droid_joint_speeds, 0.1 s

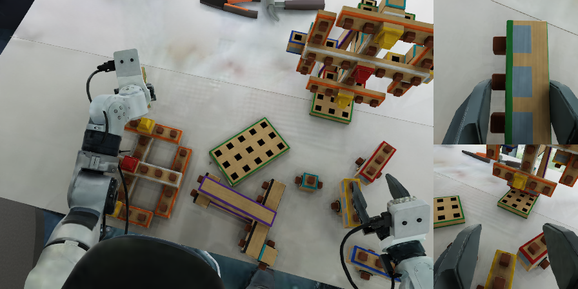R joints 25 -91 10 -11 73 -33 9, 297 -261 149, 90 36 -23, 40 -90 16, 55. L joints -60 24 4 36 -48 58 44, 437 241 45, 60 31 -74, 42 -91 -4, 43. Camera 90 -33 687, 37 9 -92, 24 -97 0

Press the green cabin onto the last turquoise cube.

[-0.40, 0.35, 0.20, 0.22, -0.90, -0.18, -0.05, 0.33, 0.47, 0.23, -0.22, -1.08, -0.16, 0.30, -0.18, 1.00]
